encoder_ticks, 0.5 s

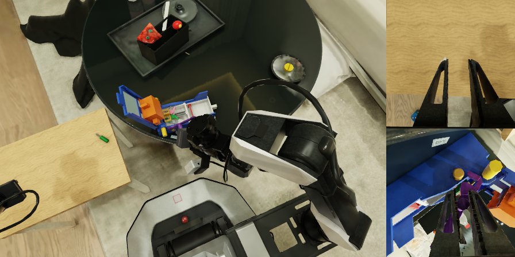R joints 34 132 -38 -57 -5 -130, 387 -91 70, 69 36 -62, 9 81 57, 11. L joints 3 109 -46 -10 -1 0, 389 357 153, 58 4 -81, 6 -100 0, 21. Camera 157 -33 742, 31 -13 -94, -39 -92 0
2434,3551,1620,1404,1987,572,11,2086,3284,1526,1939,2040,2049,21

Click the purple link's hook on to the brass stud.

2428,3565,1622,1390,1992,569,0,2086,3284,1526,1939,2040,2049,22
